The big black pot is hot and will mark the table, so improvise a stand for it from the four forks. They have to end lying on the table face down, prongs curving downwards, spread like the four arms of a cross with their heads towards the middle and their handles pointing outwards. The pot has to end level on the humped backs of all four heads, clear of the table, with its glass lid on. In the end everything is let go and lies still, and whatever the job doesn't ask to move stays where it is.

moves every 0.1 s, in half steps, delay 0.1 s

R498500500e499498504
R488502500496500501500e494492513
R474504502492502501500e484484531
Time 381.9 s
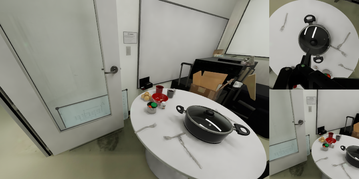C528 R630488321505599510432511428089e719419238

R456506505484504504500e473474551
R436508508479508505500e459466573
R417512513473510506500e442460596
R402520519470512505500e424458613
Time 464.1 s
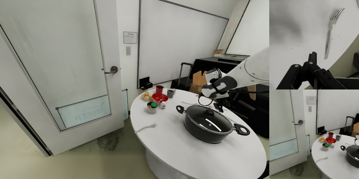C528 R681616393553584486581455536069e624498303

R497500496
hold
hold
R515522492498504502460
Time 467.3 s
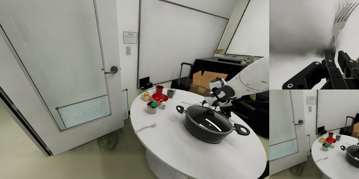C528 R693632389551584484583456534016e629506309

R504500501
R510502502
R513502504500500500494
R515504506500500500494
R513504504500500500495
R509504505
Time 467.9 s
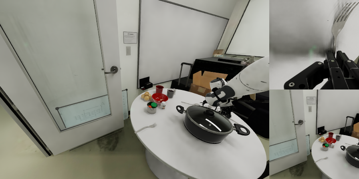C528 R694632390551584484583456534010e629507310

R505504503500500500489
R503502504500500500489
R502502502500500500492e503492510
R502502502500500500494e503492510
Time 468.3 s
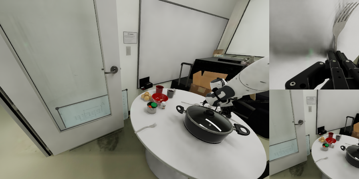C528 R695633390552584484583455534006e630507310

R500490500500502502494
R496476499500502502494
R491456497499506508494
R488434498496508515494
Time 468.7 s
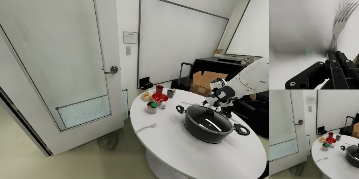C528 R696632391552584485582455535006e630505311

R477428497492512530494
R467428495486518543494
R452440491484522553494
R440450493483526559494
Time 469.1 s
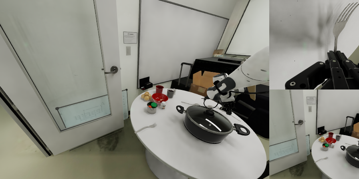C528 R694625393541589480588466532006e633497316

R430462493483524563494
R420474492486524565494e557426556
R412484493488522565494e559440552
R410488496489522562494
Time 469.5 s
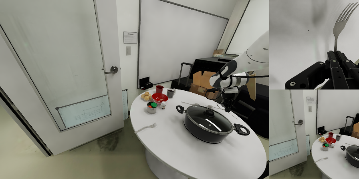C528 R689621394516595473597490524006e640487324

R411492498489520562494
R413492499491520562494
R413490503491520562494
R414488505494520564494
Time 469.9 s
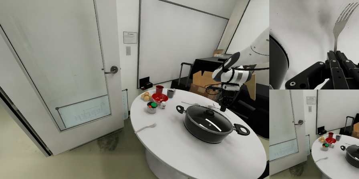C528 R678621395484594469597521513006e650482332

R414488505496520563494
R416490507498520563494
R416494505500520563494
R418496505500518563494
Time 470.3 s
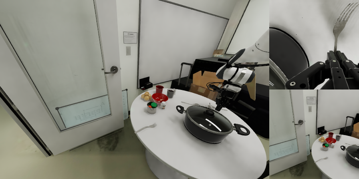C528 R669622397456585472588547504006e660482338

R422504504501518561494
R428510505503518560494
R442524503502516552494
R455534499500512542494
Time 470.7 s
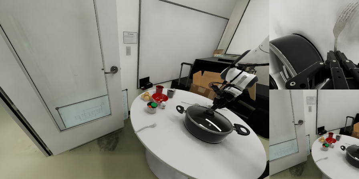C528 R661623399432571480573569498006e670484343

R465538495501508534494
R469532495500504526494
R472528492499502518494
R474524492498500512494
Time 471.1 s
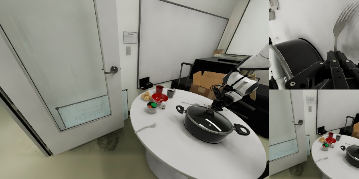C528 R659628400424563484564577497006e676490345

R476522491498500510494
R478522489497500509494
R480522489497500509494
R484522488497500509494
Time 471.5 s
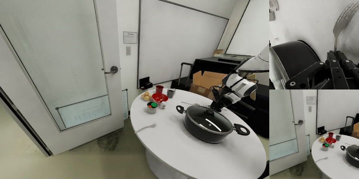C528 R658630400424562484564577497006e677493345

R484516488497500509494
R486514488497500509494
R486512488497500507494
R486512486497500507494
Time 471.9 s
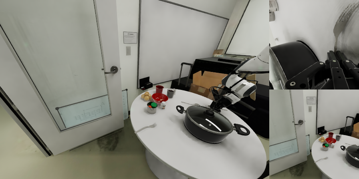C528 R658631401423562484563578497006e677494346

R486512486497500507494
R486512486497500507494
R488512486497500505494
R492510489
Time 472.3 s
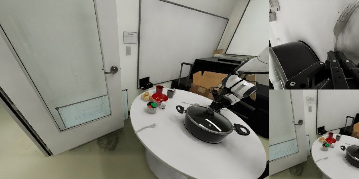C528 R657631400421560484561579496006e677495346

R497510490
R501510492
R503510493
R503510493
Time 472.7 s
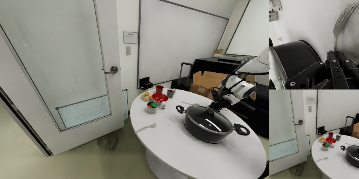C528 R656631399420558483560580496006e678496346

R503510493
R503510493
R503510495
R503510495
R503510495
R503510495
R503510495
R510506497
R516504498
R524504496
R532502497
R542500496500498498514
R548498495
R552494496
R552490494
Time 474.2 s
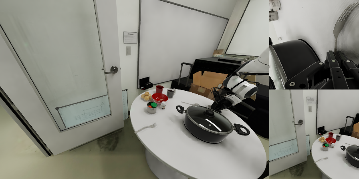C528 R660631399420558484559580496012e679496346

R540478498498498486496
R534472497496496474494
R523466494497496466510
R514460496496498458515
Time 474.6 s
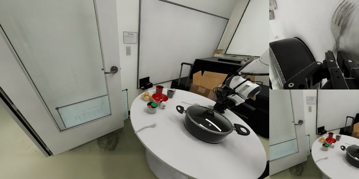C528 R666632399424563483564577497016e678495345

R505452495495500456511
R507452493495502456500
R509446491494504450514
R510442488493506444514
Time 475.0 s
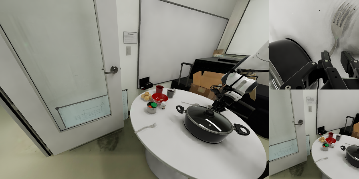C528 R666629400438576481578563497030e668489342

R510420488497504456512
R506398489500500472500
R504382487503492483528
R504374487506486489528
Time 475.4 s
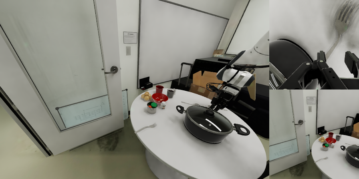C528 R665622400454586479588548501041e658481337

R492376485509480491528
R472380478511474492519
R451394469513470492511
R438408463513470492500
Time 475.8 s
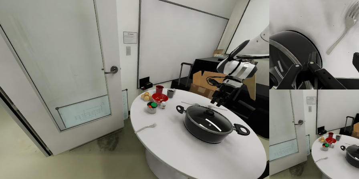C528 R662608400460589477589544514069e653471331

R429424460515468492500
R429434458515468494500
R429444460515468494500
R429448462516468496500
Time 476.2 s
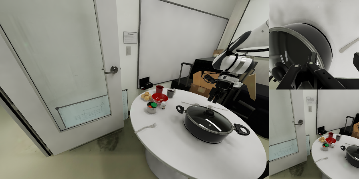C528 R648602396467591476586540532069e646465323

R430452464516468496500
R430454464516468498500
R428456467516468498500
R426458467514468500500
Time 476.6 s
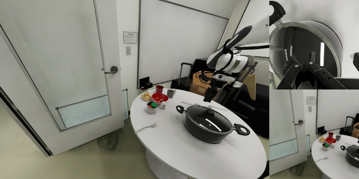C528 R637599393472593477581536547069e640462317

R426460467514468500500
R424464467514468500500
R422466467516468502500
R420468468516468502500
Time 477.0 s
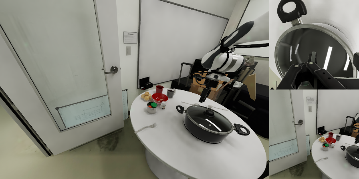C528 R624597389477595479572532562069e636460310

R418468470515468504500
R417470470515468504500
R417470474515468504500
R415470477515466506500
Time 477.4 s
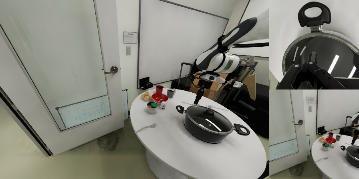C528 R611597385480596481560527575069e632460304

R415472477515466506500
R414474479515466506500
R416474479515468506500
R414476481515468506500
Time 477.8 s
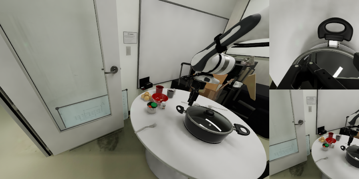C528 R595596381480597484543523587069e629460299

R416480481515466508500
R414484483515466508500
R417488485515466508500
R417492486515466506500
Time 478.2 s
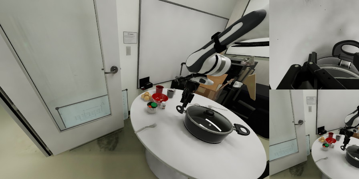C528 R582596377479597487526519595069e628461296

R415496489515466506500
R413498489515466508500
R414500491515466508500
R414502491515468508500
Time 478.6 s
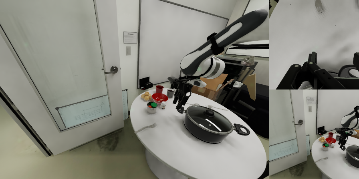C528 R568597373477596488508515599069e626465294

R412506491514468510500
R412510491514466510500
R414518493514466510500
R417526497514466512500
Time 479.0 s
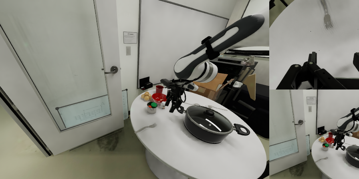C528 R556600369475596488491510599069e624470294

R440518505511478508500
R453526511509480509500
R464528516507480509500
R466528515508480511500
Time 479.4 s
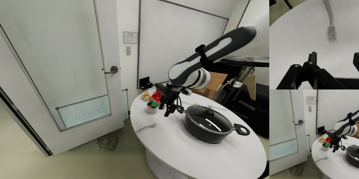C528 R549607367473596488478506597069e622477295

R472516516507486509500
R476512516507490509500
R480508513505490509500
R482506513505490509500
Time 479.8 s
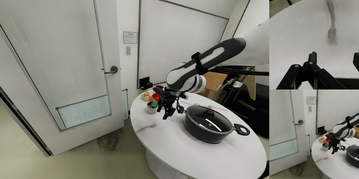C528 R547612367472595487470504595069e622482298

R482504513505492509500
R484500515505494509500
R482500513505494509500
R484498513505494509500
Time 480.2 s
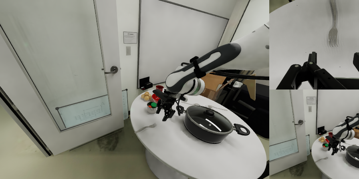C528 R547616367472595486466503594069e622485299

R483498511503496510500
R484492513503498508500
R484486513503500508500
R484482513505500505500
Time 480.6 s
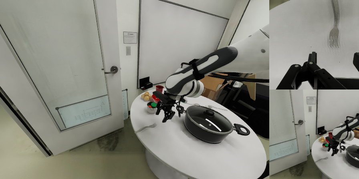C528 R547618367471594486463503593069e623487300

R483478511505500505500
R485478510505502505500
R487480510503502506500
R491482507
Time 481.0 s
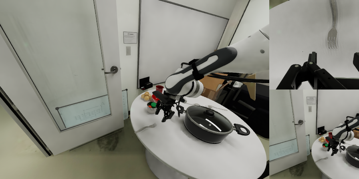C528 R546618368470594487463501593069e623487300

R494484503
R496486501
R500488498
R501492496
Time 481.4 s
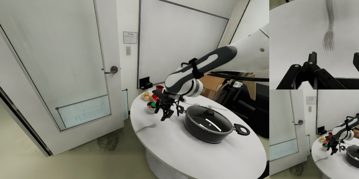C528 R544616369468594488464500593069e623487301

R503496495
R507500495
R507502495
R506502497
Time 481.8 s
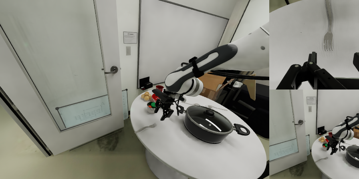C528 R544616369467594487464500593069e623486301

R504500497
hold
hold
hold
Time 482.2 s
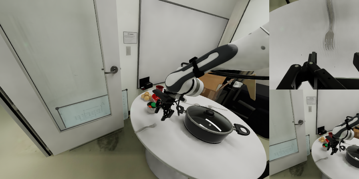C528 R545616369468594487464500593069e623486301

hold
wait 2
R491528497502500500480
R483550497502500500480
R484552498502500500483
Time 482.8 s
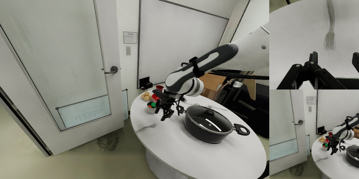C528 R545616367468594486463501593057e623487301

R478564503502500500493
R475566508
R471564509
R472558512
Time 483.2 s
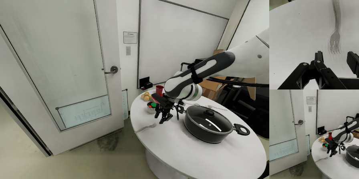C528 R544622366469594486462501592049e623491301

R474552512
R476544514
R476540514
R478536514
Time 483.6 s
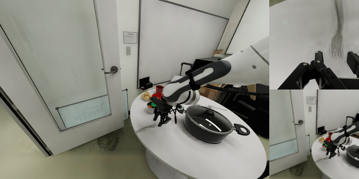C528 R542628365469594486461501592049e623498301

R480534513
R481534511
R483536511
R485532510
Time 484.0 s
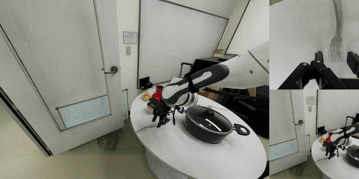C528 R540630365468594486462500592049e624501301

R487526510
R489522510
R491518509
R491516509
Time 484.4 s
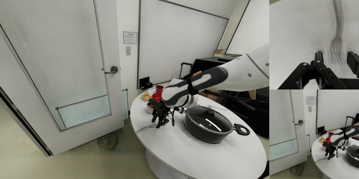C528 R540632366468594486462500592049e624503302

R493516509
R493514507
R491508505
R488500504
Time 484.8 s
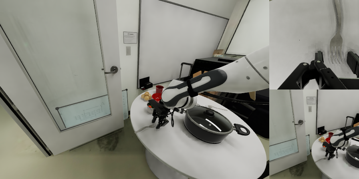C528 R540634366468594487464501593049e625506302

R490496503
R494494501
R498496500
hold
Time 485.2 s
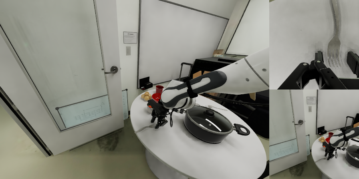C528 R538634367468594487464500593049e625507303

hold
R504500499
R504500499
R504500499
R504500499
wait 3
R504500499500500498460
R502502500500500498460
R502500500500500500460
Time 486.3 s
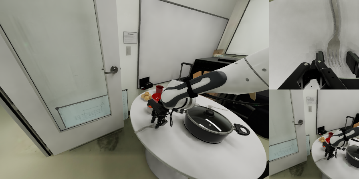C528 R539634367468594487463500593037e625507303

R500500498500500500463
R500500498500500500472
R500500498500500500477
R500488498500500500477
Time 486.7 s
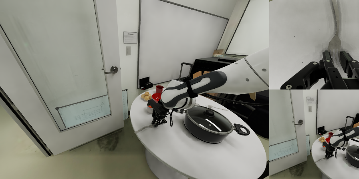C528 R539634367468594487463500593023e625506302

R500476498500500500477
R503452495
R504428489500504500490
R513428478500506500490
R519436469500508500490e483394478
R528450459498510500490e486400478
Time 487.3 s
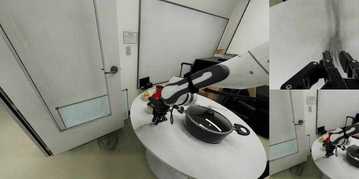C528 R539627367468594489466499594023e623499301

R533462452498510502490
R543466439498512502490
R551468425498512502490
R558468414498514502490
